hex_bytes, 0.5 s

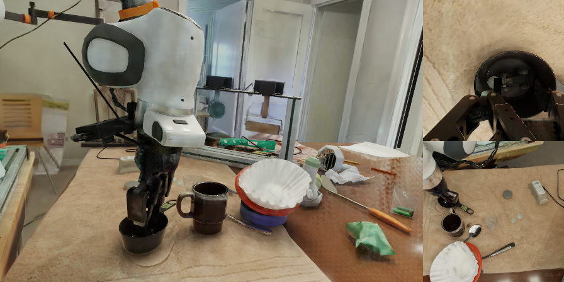R -96 257 431, -13 99 3, 23 0 97, 45. Camera 295, 2 22 97, 100 -7 0

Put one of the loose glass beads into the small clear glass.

8B9B5C5607DB75D933913
